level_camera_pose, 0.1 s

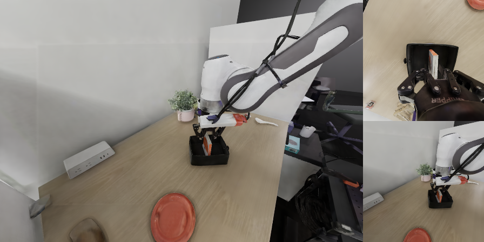R 107 376 415, 0 100 0, -100 0 -6, 43. Camera 463, -2 53 85, 100 4 0
R527594354500600500400500494043

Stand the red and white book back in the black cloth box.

R527587353500600499400500494083
